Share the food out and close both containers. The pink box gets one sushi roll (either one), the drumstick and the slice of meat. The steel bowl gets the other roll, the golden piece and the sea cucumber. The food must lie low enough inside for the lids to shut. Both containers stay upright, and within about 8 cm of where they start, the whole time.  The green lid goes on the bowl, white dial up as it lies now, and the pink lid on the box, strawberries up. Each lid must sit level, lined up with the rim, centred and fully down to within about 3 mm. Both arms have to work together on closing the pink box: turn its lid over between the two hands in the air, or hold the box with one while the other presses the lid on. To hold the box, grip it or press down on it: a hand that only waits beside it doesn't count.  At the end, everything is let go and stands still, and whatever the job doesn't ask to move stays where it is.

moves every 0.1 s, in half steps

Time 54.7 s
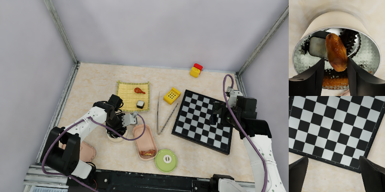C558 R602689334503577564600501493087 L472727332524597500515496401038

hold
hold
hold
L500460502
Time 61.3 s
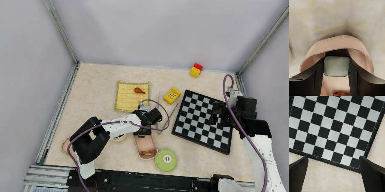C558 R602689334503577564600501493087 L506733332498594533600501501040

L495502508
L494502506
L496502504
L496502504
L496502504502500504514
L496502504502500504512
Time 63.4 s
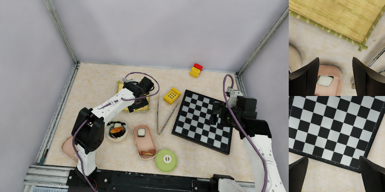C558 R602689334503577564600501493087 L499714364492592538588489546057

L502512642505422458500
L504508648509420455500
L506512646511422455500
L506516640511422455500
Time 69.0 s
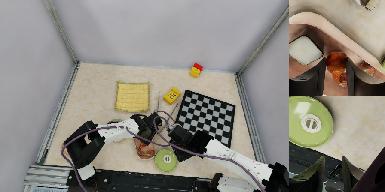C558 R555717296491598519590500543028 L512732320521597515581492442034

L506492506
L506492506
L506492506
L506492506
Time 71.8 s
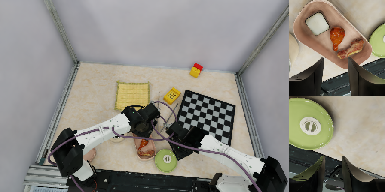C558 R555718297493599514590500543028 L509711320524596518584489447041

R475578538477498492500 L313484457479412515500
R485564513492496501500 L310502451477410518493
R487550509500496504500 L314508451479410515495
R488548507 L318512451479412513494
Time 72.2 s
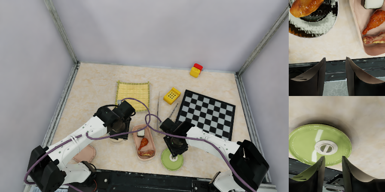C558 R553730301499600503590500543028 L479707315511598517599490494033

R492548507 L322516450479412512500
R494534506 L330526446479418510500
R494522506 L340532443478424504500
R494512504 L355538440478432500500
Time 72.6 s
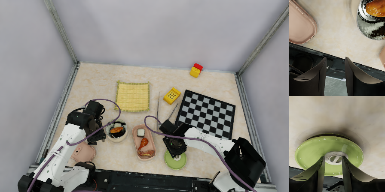C558 R552734302498600503590500543028 L452708310500599513591494542031

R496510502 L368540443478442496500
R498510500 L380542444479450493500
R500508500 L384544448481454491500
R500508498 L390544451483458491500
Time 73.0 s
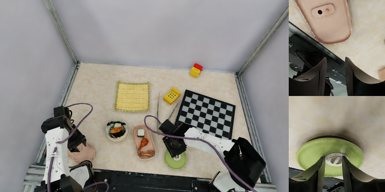C558 R552734302498600504590500543028 L431713303499600505568497573031

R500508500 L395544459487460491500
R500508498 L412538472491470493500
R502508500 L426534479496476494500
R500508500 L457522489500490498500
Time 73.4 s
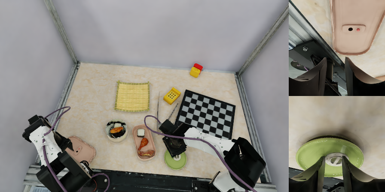C558 R552734302498600504590500543028 L418718298503600498551500586031

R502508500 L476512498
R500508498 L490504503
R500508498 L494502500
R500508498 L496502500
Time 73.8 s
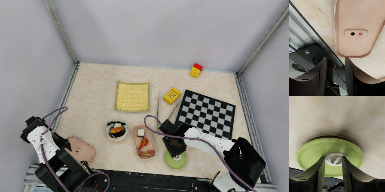C558 R552734302498600504590500543028 L415719298503600498550500586031

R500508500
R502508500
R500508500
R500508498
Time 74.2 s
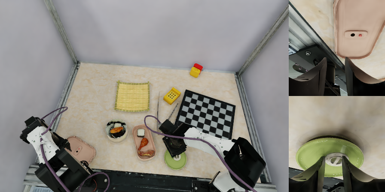C558 R552734302498600504590500543028 L415719298503600499551500586031

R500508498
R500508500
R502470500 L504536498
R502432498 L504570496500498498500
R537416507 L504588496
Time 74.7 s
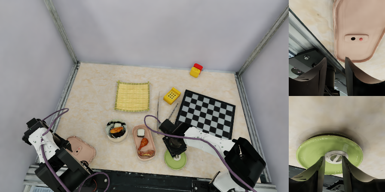C558 R552732302498600503590500543028 L415724297504600499550499586031

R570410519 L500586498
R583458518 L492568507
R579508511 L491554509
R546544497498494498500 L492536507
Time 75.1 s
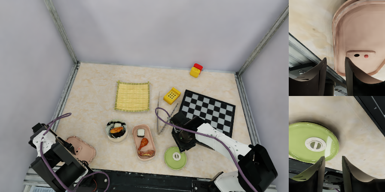C558 R563727305498600503592500540028 L415734297504600499550499587031

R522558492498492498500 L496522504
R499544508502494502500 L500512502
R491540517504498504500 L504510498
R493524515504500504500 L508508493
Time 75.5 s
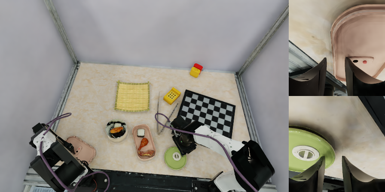C558 R565734304500600501590500543028 L414735299502600501550498587031

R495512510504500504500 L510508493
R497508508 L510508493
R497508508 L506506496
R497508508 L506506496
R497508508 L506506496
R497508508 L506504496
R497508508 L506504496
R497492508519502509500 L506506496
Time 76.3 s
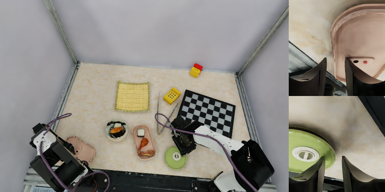C558 R565734304499600501590500543028 L414735298503600500550498587031

R497474508531502516500 L506504496
R495472510550502525500 L506504496
R495474512560502530500 L506504496
R489480519564502532500 L506504496
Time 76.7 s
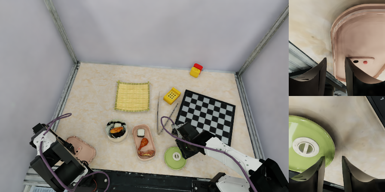C558 R566733302488597520589502545028 L414735298503600500550498587031

R488482525564504530500 L506504496
R484486533554506524500 L506506496
R484488533546508521500 L506504496
R484498533531508516500 L506504496
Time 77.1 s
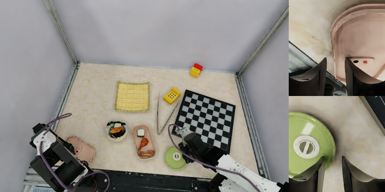C558 R565733302477588541589501546028 L414735298503600500550498587031

R488508529521508511500 L506504496
R492508523513508507500 L506504496
R495504516508508503500 L506504496
R501504510506508502500 L506504496
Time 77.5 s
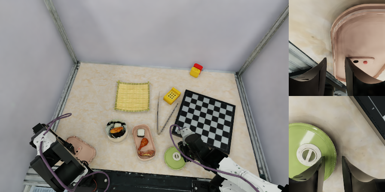C558 R563733305474584547589502546028 L414735298503600500550498587031

R503504508504506500500 L506506496
R502506506504506500500 L506506496
R504506504502506498500 L506504496
R504504504502506498500 L506504496
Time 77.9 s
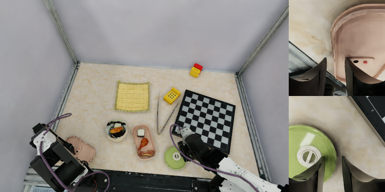C558 R563733306473584548589503545028 L414735298503600500550498587031

R506506502 L506504496
R506506502 L506506496
R506504502 L506504496
R506506500 L506504496
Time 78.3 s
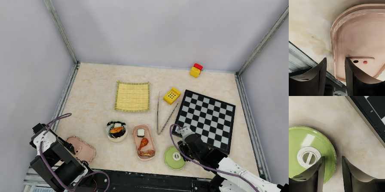C558 R563733306474583549590503544028 L414735298503600500550498587031

R506504500500502498473 L506506494
R506504500500502498473 L506504496
R508506497500502496483 L506506496
R508506497498502496494 L506506496
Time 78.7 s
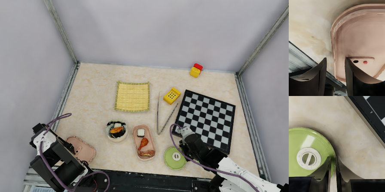C558 R563733306473583549590503544007 L414735298503600500550498587031

R508506497500502496494 L506504496
R508506497500502496494 L506504494
R508480497 L506506496
R510452497 L506504496
R510432495 L506504496
R506414498 L506504496
R496412504 L506504496
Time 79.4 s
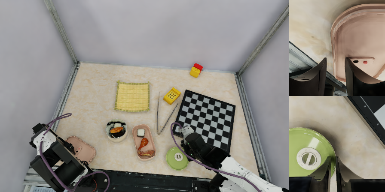C558 R565727305477585547590501543007 L414735298503600500550498587031

R494422504 L506504496
R496448500 L506504496
R496462500 L506506496
R494468504 L506506496
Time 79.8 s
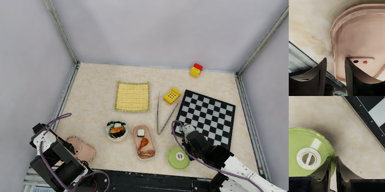C558 R565723304478586546590500543007 L414735298503600500550498587031

R491466509504500506495 L506504496
R487464513507500508495 L506504494
R485462515509500507495 L506504496
R485468513509500507495 L506504496
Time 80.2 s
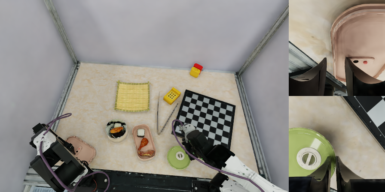C558 R565722304478586546590500543007 L414735298503600500550498587031

R490480507504500506495 L506504496
R496494502 L506504496
R500498500 L506504496
L506504496
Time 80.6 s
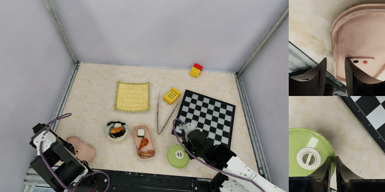C558 R564719305476584548590501543007 L414735298503600500550498587031

L506506494
R474476508 L506504496
R451450513 L506504496
R421422524 L506504496
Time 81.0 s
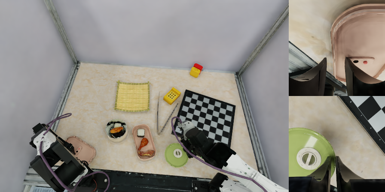C558 R559713307474584548590502544007 L414735298503600500550498587031

R410414528 L506504494
R404434537504496496495 L506504496
R399450545505490492495 L506504496
R390474558511480489495 L506504496
